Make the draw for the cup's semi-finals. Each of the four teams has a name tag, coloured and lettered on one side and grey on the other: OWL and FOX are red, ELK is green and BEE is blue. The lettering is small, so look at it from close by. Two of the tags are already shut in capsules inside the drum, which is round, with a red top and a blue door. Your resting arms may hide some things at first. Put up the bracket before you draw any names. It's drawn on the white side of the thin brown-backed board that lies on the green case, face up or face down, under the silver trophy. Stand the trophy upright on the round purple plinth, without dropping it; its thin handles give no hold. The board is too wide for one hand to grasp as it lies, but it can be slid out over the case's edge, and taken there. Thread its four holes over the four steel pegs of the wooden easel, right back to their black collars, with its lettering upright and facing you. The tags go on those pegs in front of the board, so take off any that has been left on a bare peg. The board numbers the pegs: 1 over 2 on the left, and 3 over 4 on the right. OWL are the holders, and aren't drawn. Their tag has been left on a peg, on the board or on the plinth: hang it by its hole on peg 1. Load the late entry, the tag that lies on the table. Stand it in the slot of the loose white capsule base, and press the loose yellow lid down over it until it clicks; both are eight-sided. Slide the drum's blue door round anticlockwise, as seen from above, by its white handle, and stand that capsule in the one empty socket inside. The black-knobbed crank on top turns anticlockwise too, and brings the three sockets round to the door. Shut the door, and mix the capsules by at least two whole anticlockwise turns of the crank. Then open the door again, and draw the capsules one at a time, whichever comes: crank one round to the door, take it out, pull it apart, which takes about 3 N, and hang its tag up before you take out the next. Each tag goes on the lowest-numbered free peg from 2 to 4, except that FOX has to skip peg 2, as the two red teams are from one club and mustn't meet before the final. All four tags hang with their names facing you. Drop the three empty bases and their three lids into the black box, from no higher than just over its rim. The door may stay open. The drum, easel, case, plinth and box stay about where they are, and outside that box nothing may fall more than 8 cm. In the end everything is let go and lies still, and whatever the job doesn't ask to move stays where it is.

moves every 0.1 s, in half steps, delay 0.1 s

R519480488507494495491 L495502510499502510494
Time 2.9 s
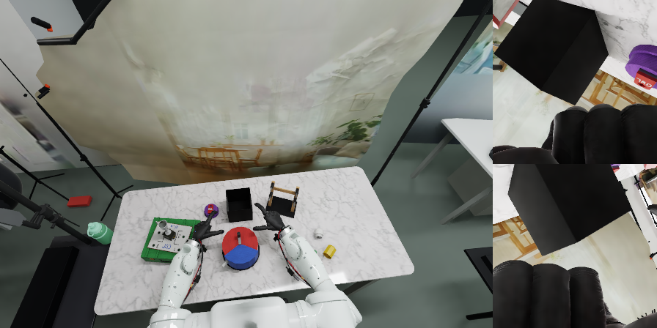C551 R508784390404525512494523403098e585757280 L457789384589533532465504594094e414758259

R539462476515488491491 L488504521496504520494
R551452471517486488500 L485500529498506524500
R532470479511490493500 L490498519499504514500
R530468479511490493495 L490502517499504514495
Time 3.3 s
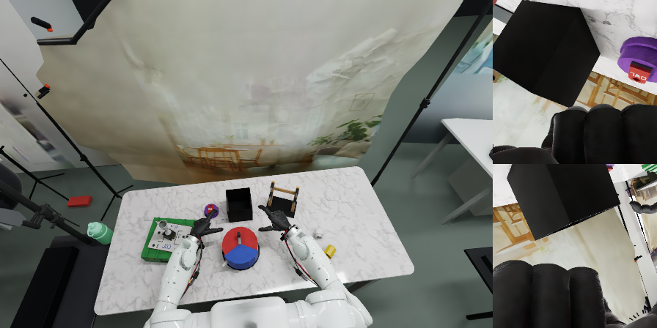C551 R515777386405530508502531405089e592753278 L455789387585543529467502595088e413757262

R539462472515486491495 L488506521496506520495
R551450471519486488500 L485502529496506524500
R534470481511492491500 L490498521498504516500
R532470479511490493495 L490500519498504516494
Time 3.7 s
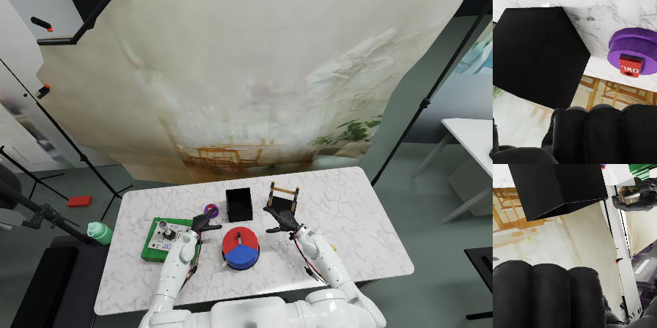C551 R523769381406535503512540409085e600747276 L453790391580554525471500596083e410755267

R539462472513486491495 L488506521496506522494
R551452471517486488500 L485502527498506524500
R532468481511492491500 L490500519499504514500
R532472481513490491495 L490502519498504516500
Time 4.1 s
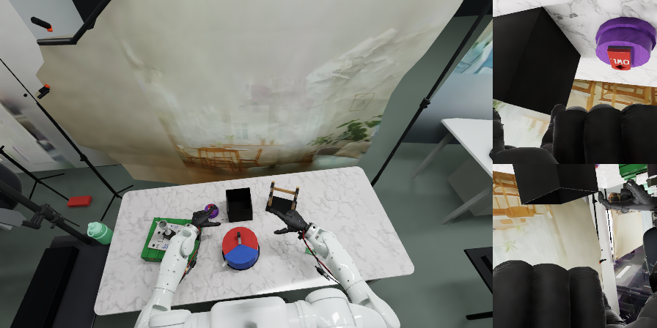C551 R531761376409541498523548415080e608739274 L450790396573565521474498597077e409753273

R543466472517486488495 L485506525496506524500
R549464477517488488500 L485502529498506524500
R551470475520488484495 L483500532497506528500
R555472472522488480495 L480506534495508532500
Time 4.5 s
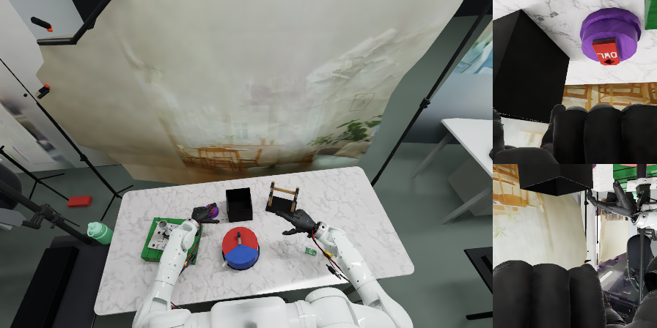C551 R538755371412548496534555423073e614733273 L448792400563576516478497598077e408751279

R540480482515494488500e531448493 L487498529498506522500
R540488484516494486500e529448495 L487500531498506522500
R551494477520490478500 L483506532495508532500
R560496482527492477500 L482502542494510536500
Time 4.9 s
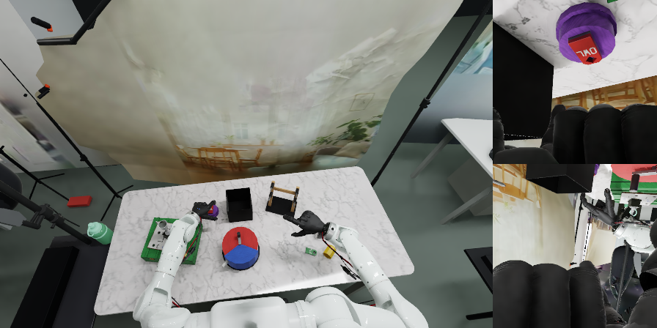C551 R549751366420560498547561436069e619723270 L444794406545589510484497599077e408747288

R560504486527496477500 L483500545494510536500
R557516490525498476500e512468481 L482502542494510536500
R555522494527500477500e510470483 L482502542494510536500
R553536495527502475500 L482504542494510536500
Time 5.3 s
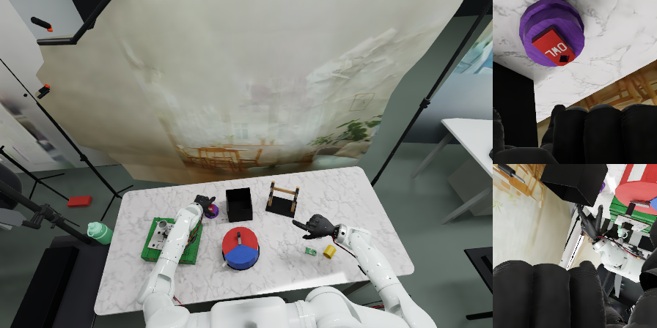C551 R560754364432573510560563450069e621718266 L439794414521598504492498600077e411742300

R552540499527504475500 L484504543494510536500
R550544503527506475500 L487514533495508528500
R550546505527506475500 L489524525498506520500
R548550505525504474500 L493520511499502510500
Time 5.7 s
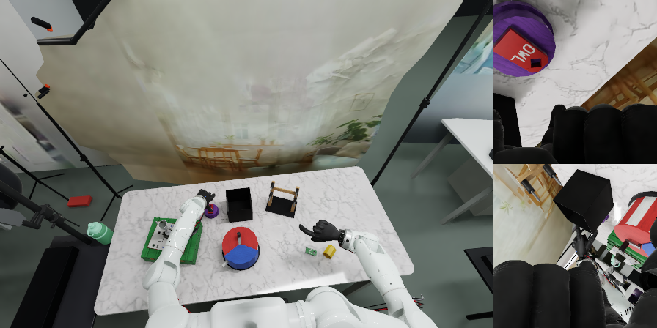C551 R570762365447581527571559461069e621718263 L436797421502600500498500600077e415738308

R546550507525504474500 L500508504
R543550509523504474500 L500498502
R543552511521502472500
R541552516519502470500
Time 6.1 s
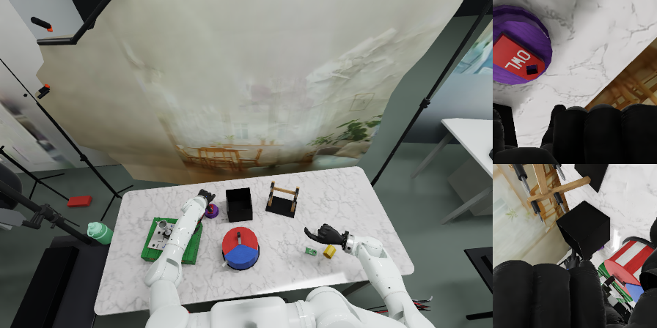C551 R578771367462583541580552469069e621718262 L436798421501600500498500600077e416737309

R538552520519500470500
R538550526515500469500
R537550530513500467500
R534548538512498465500
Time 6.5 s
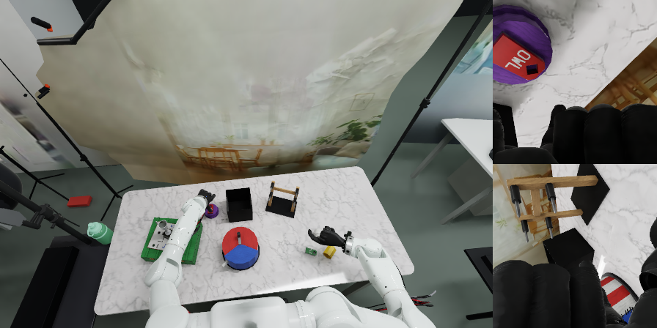C551 R587783372484583553591533475069e621719266 L436798421501600500498500600077e416737309

R530550539508496465500
R517528528504498478500
R514522524504498482500
R518528524504498478500
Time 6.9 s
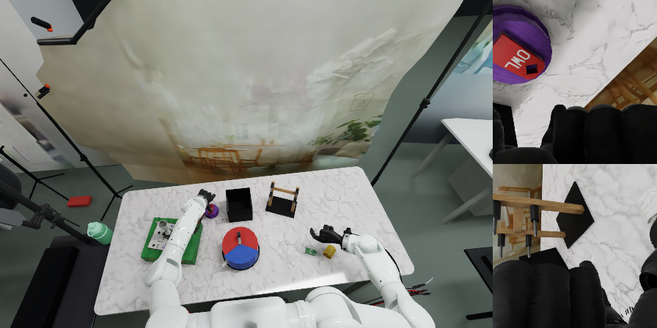C551 R592790378499583556596516478069e621720271 L436798421500600500498500600077e416737309

R517526526504498478500
R512518521503498486500
R507518515503500492500
R505518509501500494500
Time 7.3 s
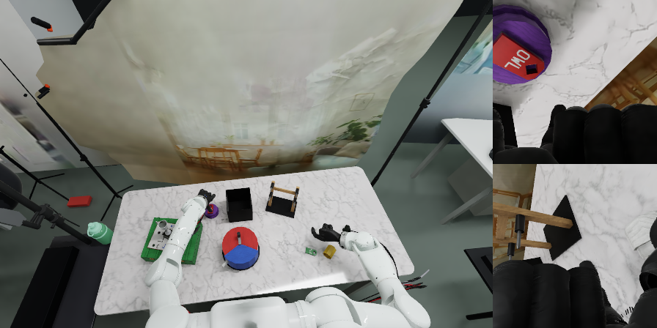C551 R595795382508581558598506479069e620722274 L436798421500600500498500600077e416737309

R503516506501500494500
R503514506
R501516506500500496500
R501516506500500496500
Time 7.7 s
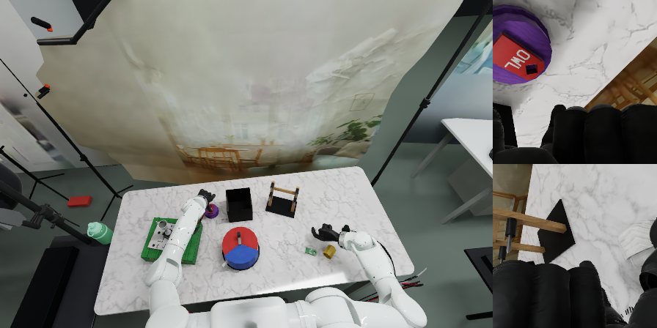C551 R595798383510580558598502479069e619723275 L436798421500600500498500600077e416737309

R503514506502500496500
R504510504
R500504502
hold
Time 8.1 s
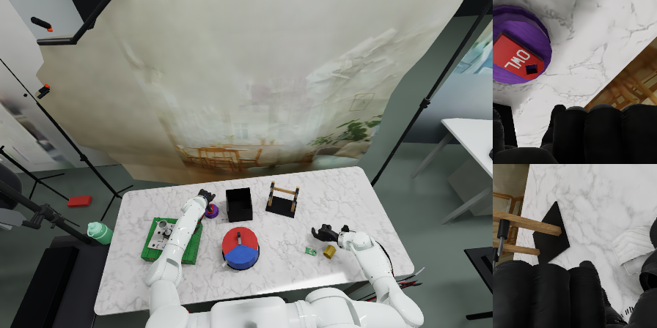C551 R596800384512580559598500479069e618725276 L436798421500600500498500600077e416737309

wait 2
R492518497500502498500 L502522498
R486532497 L504542496
R483534494498502502500 L507548493500502500500
R492528497 L507542491
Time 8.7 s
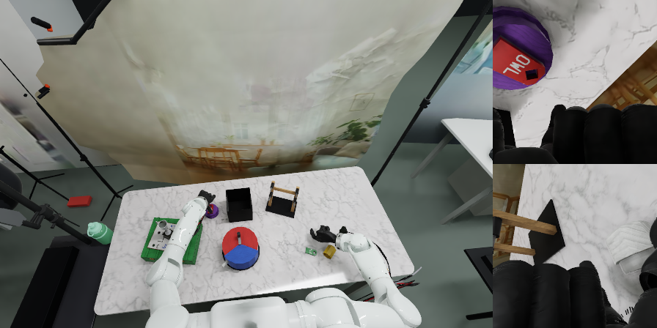C551 R594804383513580559598500478069e617728276 L436803421500600501498499600077e418738310

R498524500 L503534494
R498522500 L504530496
R498514500 L502522496
R500514500 L504512496500500500465
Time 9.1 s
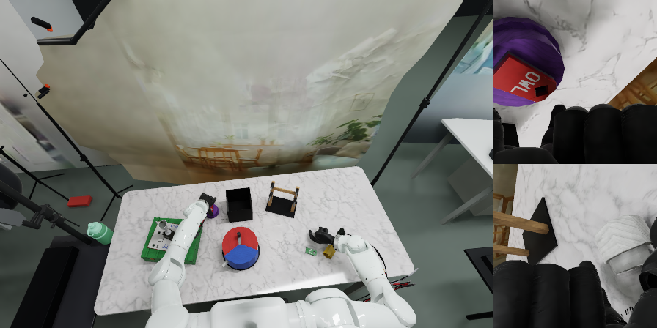C551 R593808383514580558597500477069e615730277 L436808421500600501499499600077e419738310

R500514500 L504506498500500500465
R500516500 L504506496498500500486
R500516498 L504506496498500500490
R500514498 L504506496498500500490
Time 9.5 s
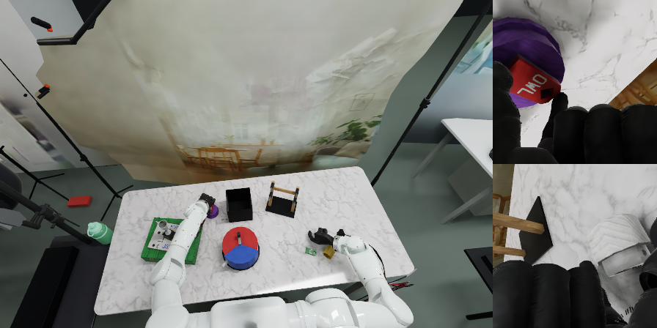C551 R593811383514580559597500477069e614732277 L436808421500600501498499600054e419739310

R500508500500502500461 L504506496498502498491
R500502500500500500461 L502506496
R500500500500500500486 L500506496
R500500500500500500491 L500504496
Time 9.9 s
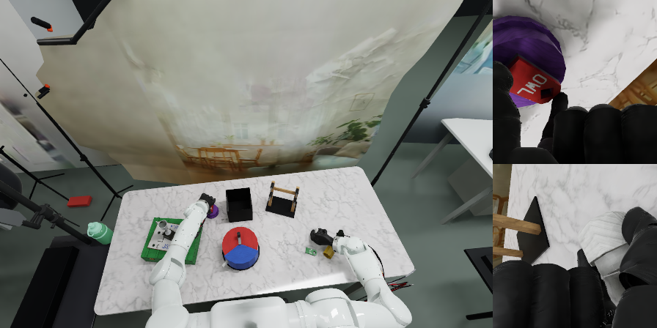C551 R593812383514580558597500477043e614732277 L437808421500600501499499600054e419738310

R500500500500500500491 L500504496
R500500500500500500491 L500504496
L500504496
L500504496
L500504496
L500504496
L500504498
L500504498
L500504498
L500504498
L500504498
L500504498
L500504498
L498504498
L498504498
R500476500 L500474498
R500450500 L500444498
R498458500497506506490 L508420505506506501490
R494484497495512514490 L519410512510514501490
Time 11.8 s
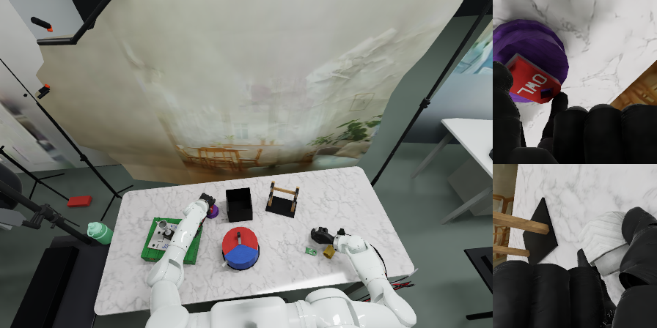C551 R593807383514580558597501476043e616730276 L437804419500600499500501600054e417738309

R491500493492516517490 L525414509510518501490
R494500495495510510490 L515438512508510499490
R492500495495510512490 L515434512508510499490
R492498497492516515490 L519426506508516501490
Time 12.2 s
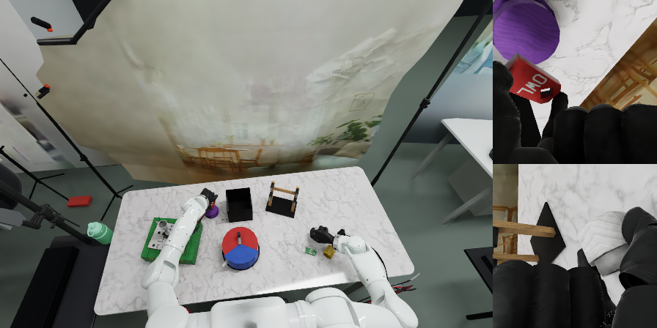C551 R592805382511584553594509466043e616730274 L442791419500600501511499599054e412736308

R490498495492518517490 L525410511510518499490
R492498497497510512490 L513438511508510499490
R492500495495510514490 L524448502508512501490
R490498495492518519490 L541448488506520501490
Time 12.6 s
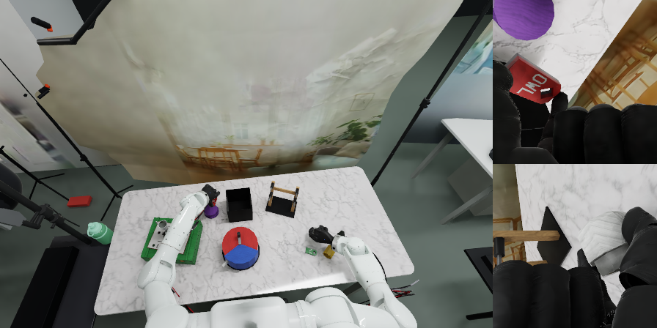C551 R590805382506587548589517457043e615732272 L446781418500600504521496598054e410735308

R490498495492516517490 L543448490506520499490
R488498495492514517490 L544458486508518499490
R492498497492518519490 L550462479508522499490
R492498497492516517490 L553470477506520499490
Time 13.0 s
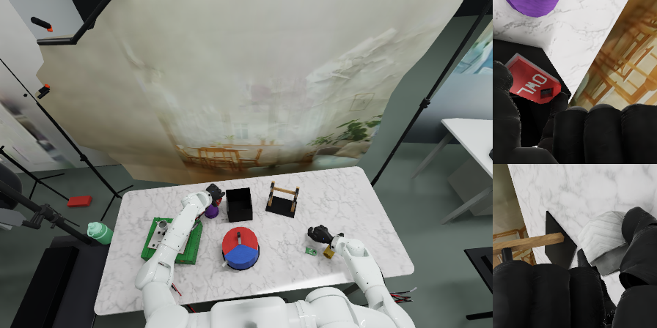C551 R589805381501590543581524446043e613734270 L455774415501600507534493594054e409734307

R490500495492516515490 L551478477506518499490
R490498497492518517490 L557482472506522499490
R490498495492516517490 L555482472504522498490
R494498497492516517490 L555484472504520498490
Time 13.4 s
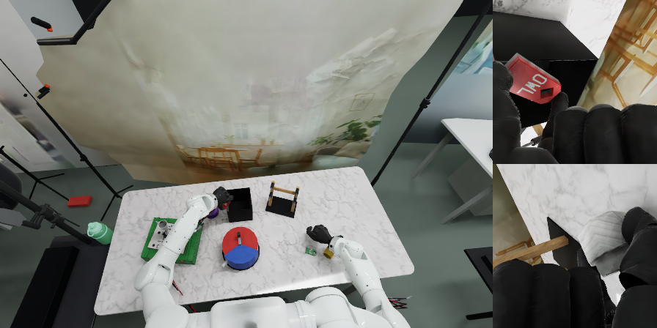C551 R587805380494593537569531434043e611736267 L467772408503600508549491587054e408735306

R494498497492518517490 L562488468506520499490
R492500497492518517490 L564490466506522499490
R492498497492516517490 L566492465504522498490
R494498499492516517490e493508491 L564494466504522498490
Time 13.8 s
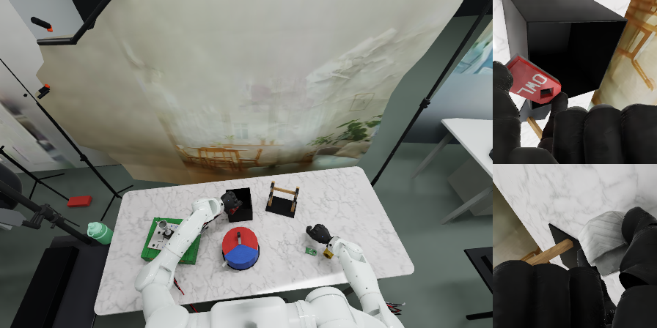C551 R586805380487594533556534425043e609739265 L478771400505599509561490578054e409736305

R494498499492518517490 L568496465506522497490
R494500497495510512490 L542494480504514498490
R494500497495510512490 L543496476504514498490
R498500500493514513490 L553496471504518498490
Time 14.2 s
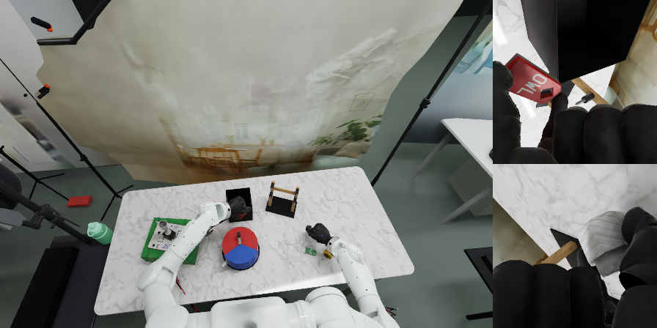C551 R585805380482594530546535419043e607741264 L487772395507599510569488571054e410737305

R494500499492516515490 L568498463504522496490
R496498500495510512490 L544496478504514498490
R496498500495510512490 L543498476504514498490
R498500500492516515490 L553498469504518498490
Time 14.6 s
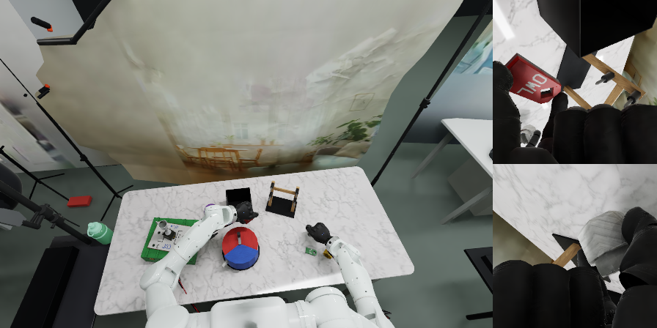C551 R584805380476593528536535413043e604743262 L497773389509599510577487562054e412738306

R494500499492518517490 L566500461502522498490e510492515
R496500500495510510490 L543498476502514498490e503488514
R496500500495510512490 L540498480504512498490
R496500500494514516490 L551500473504516498490
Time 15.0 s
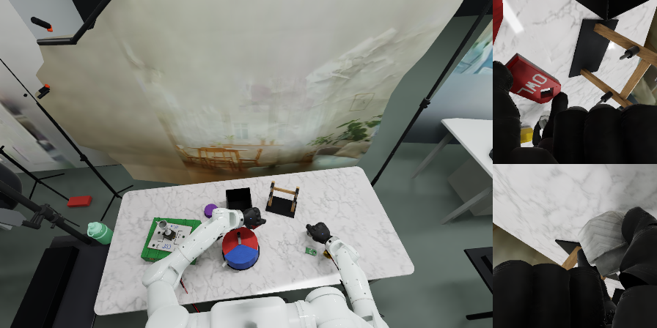C551 R584805380469592525522533408043e601746261 L507776381510599509584487552054e415738308

R494498501494516517490 L564504462504522498490
R492498501492518517490 L562508462504522500490
R492498501492518519490 L558510462504522500490
R492498503494516519490 L556510462502522500490e518486522
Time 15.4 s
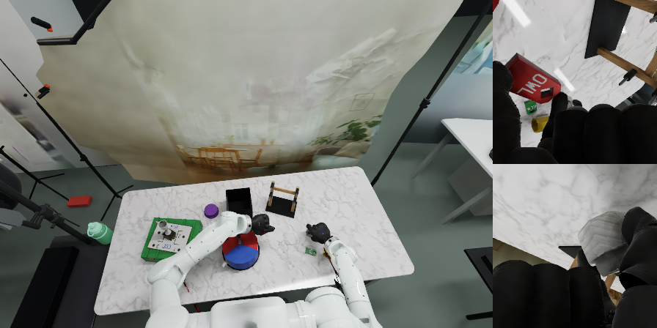C551 R582806379461589524507529404043e597749259 L519779372511599508592486538054e419738310

R494498503494516517490 L554516463502520500490e518484524
R492500501494518519490 L552518465504520502490
R490500501496518520490 L550520463502520502490
R490500501496516520490 L546524461500520502490
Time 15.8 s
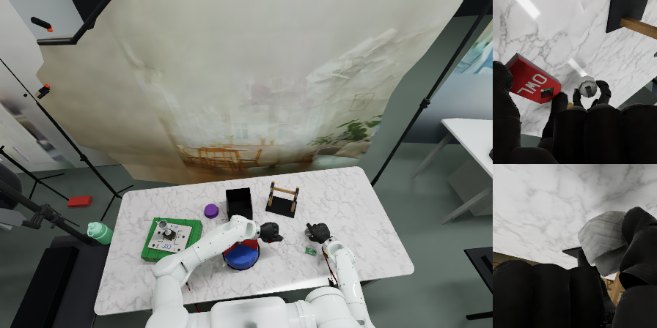C551 R580807379452584525491524403043e593751258 L529784363511599506596488524054e423738312

R490500501494516519490 L542530460500518502490
R492500501494516517490 L538534462500518504490
R490500501496516520490 L532540461500518504490e524488517
R490500499496516520490 L528544461499516506490e524488517
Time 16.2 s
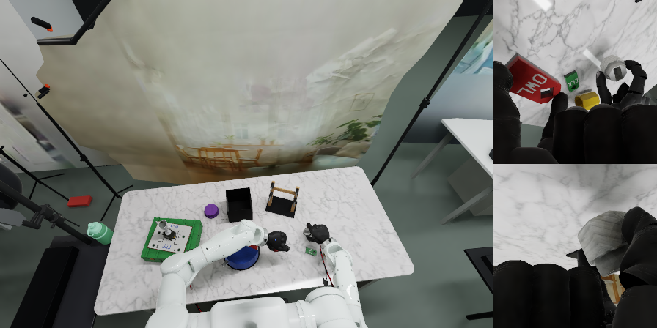C551 R578807379444578527478518404043e588754257 L537792354509600503599491512054e429738314

R490502499496516520490 L524548462499516508490
R492500501499510512490 L518528478500512504490
R492502499497512512490 L516530478500510504490
R492502499496514516490 L519536476500512504490
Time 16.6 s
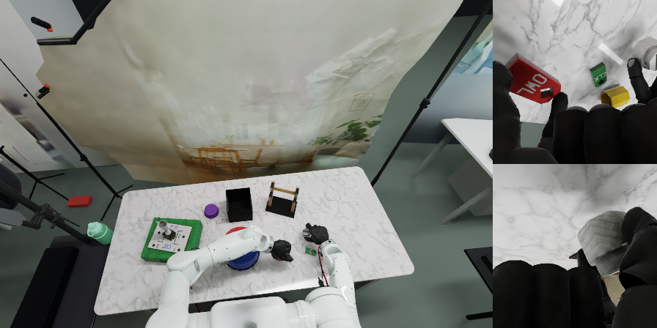C551 R577808379439573530469513406043e584756256 L539800348505600500600495504054e434738316

R488502499498514518490 L521538468500514504490
R494502499499510512490 L514528479500510504490
R492504499497510514490 L511524489e517490510
R492504499496512516490 L509524495502504500490e513490509
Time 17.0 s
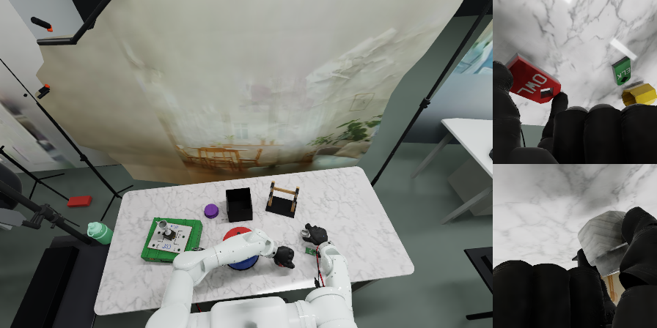C551 R575809378434567534459506409043e580757255 L543808342501600498600498497054e439738316

R492504499496512516490 L504522500
R494504499497510512490 L504512502
R498506502499508508490 L506508505
R498510502499506506490 L506510503
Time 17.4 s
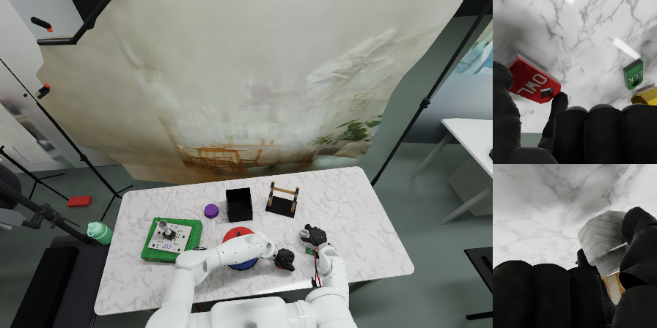C551 R573810378431562537453501412043e577758255 L543812341500600499600500495054e440738317

R498514500499506506490 L506510505
R498512500499504506490 L504510504
R498512500497504506490e500500502 L504508504
R498508502 L504504504
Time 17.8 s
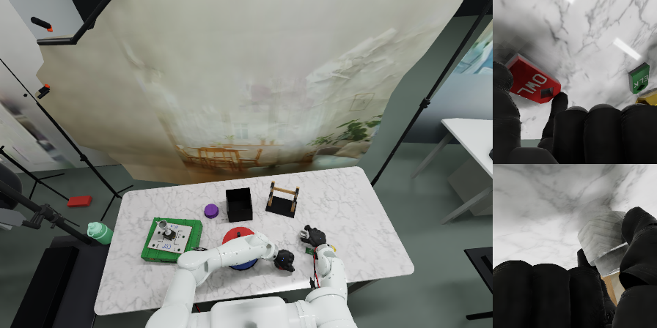C551 R573813378430559539450497414043e575759255 L543816341500600499600500495054e442738316

R498504502 L506498505
L505496507
L506494505
L504494504
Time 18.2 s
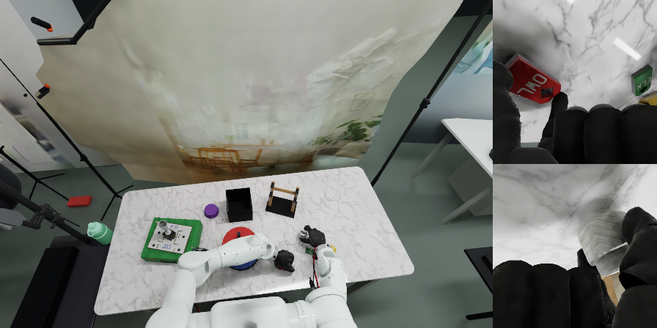C551 R572813378430559539450497414043e575759255 L543816341500600499600500495054e442738316

L504494504
L503494506
L504494504
L502496504
L502496504
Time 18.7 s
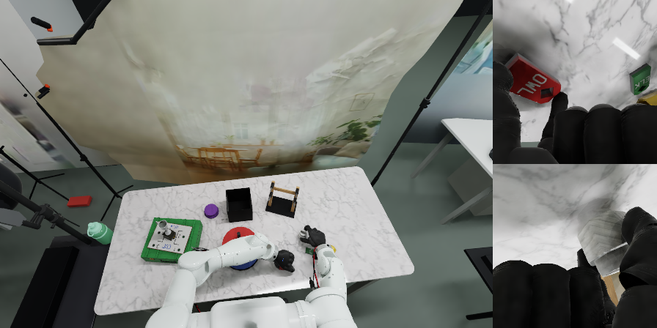C551 R572813378430559539450497414043e575759255 L543816341501600499600499495054e442738316

hold
hold
hold
hold
R500506500502500500490 L500500500498500500523
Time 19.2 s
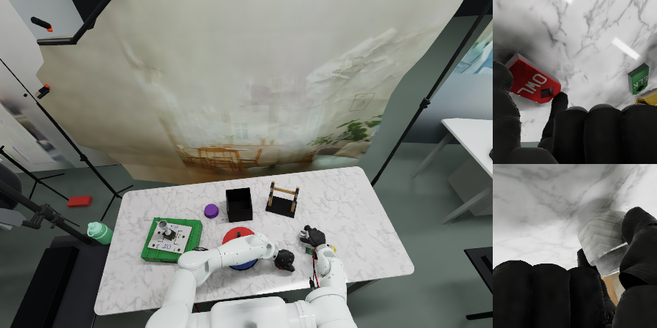C551 R572813378430559539450497414043e575759255 L543816342501600499600499495054e442738316

R502512500504502500490 L500500500500500500523
R500514498 L500500500500500500514
R496516498
R496514500
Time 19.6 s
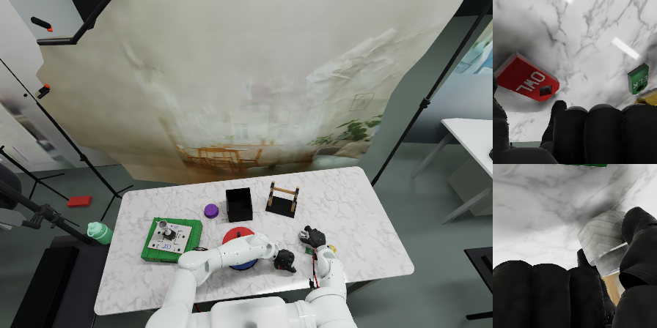C551 R573815378430559541449499414043e575759256 L543816342501600499600499495070e442738316

R498514500
R498506500
hold
R496502498502500500526
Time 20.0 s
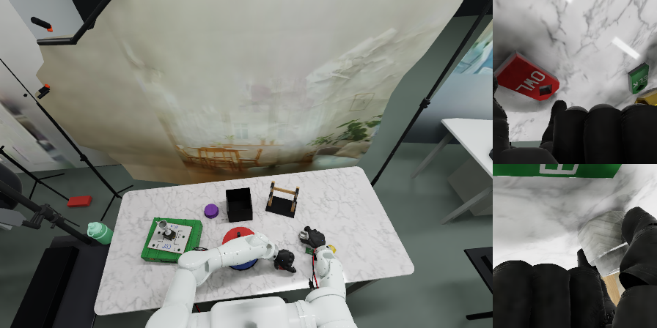C551 R573817378430558541449499414043e575759256 L543816341501600499600499495070e442738316

R496502498502500500526
R496504498500498500516
R498504498
hold
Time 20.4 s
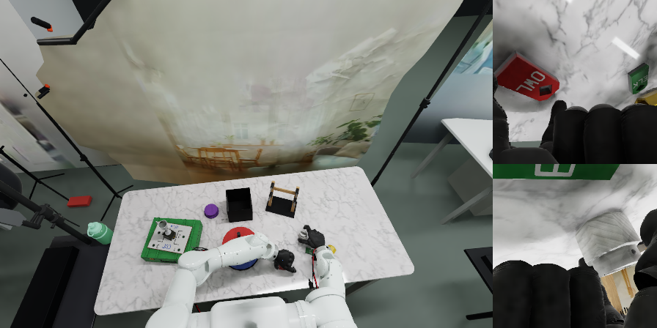C551 R572817378430558541449499414062e575759256 L543816341501600499600499495070e442738316

hold
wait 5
R500476500 L500480500
R500454500 L500460500
R504440502 L502448502
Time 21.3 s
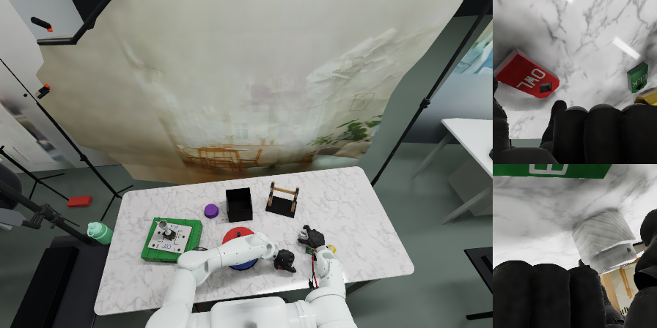C551 R572813378429558541449499414062e575759255 L543812341501600499600499495070e441738316

R504440500 L500446502
R515456473497498494482 L488456515502488498500
R524472446495496487482 L479466528506478497500
R526484438493496485492 L477476526504476496500
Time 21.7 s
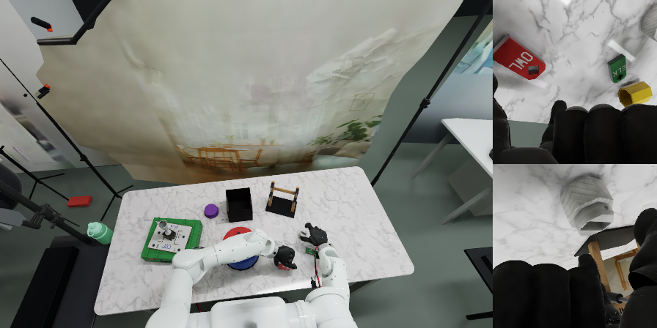C551 R573805375431560539451500413050e577757251 L542804344502600501600498500070e436737317

R527490436492492479500 L477472526505472494500
R531492435493490473500 L472468533507466495500
R523496456496494483500 L480478520504478496500
R515496469492494481500 L480476518505478494500
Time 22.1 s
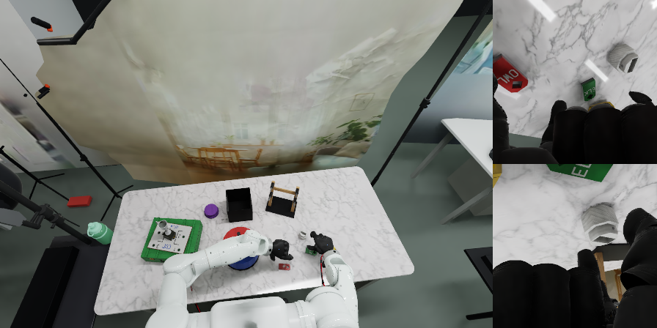C551 R579803364438572533455502411046e581751241 L537799351503600505598495521070e428739313

R515496471489490473500 L473470531507470495500
R511494475487488470500 L466466539507464495500e466506480
R508496481487490470500 L468464537507462493500
R503496488487490472500 L466464535507464493496
